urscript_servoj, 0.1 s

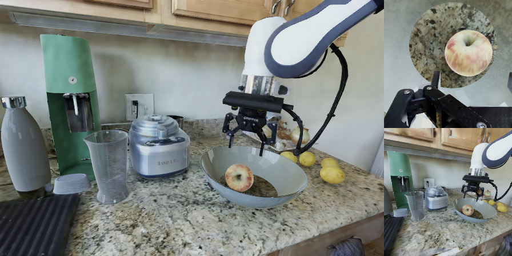R joints 26 13 4 -120 1 134 79, 502 296 136, -1 4 -100, 78 63 2, 85. Camera 97 650 370, 87 -38 -32, -39 -92 5
servoj([0.4554, 0.2217, 0.0689, -2.0887, 0.0250, 2.3457, 1.3875])
rq_move(8)

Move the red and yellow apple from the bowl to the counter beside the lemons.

servoj([0.4796, 0.2457, 0.0627, -2.0527, -0.0254, 2.3175, 1.4486])
rq_move(7)
